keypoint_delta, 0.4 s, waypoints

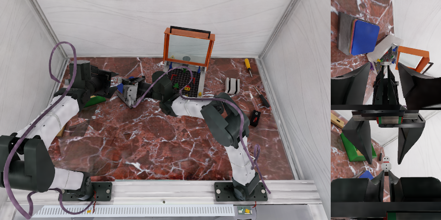R -167 662 530, -95 2 30, 16 -81 56, 9. L -209 658 530, 19 59 78, 17 -81 57, 57. Camera 857, 1 86 51, 100 -1 0

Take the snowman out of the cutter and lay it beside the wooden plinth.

R500500499501493507499507497 L504505508501489504499499504
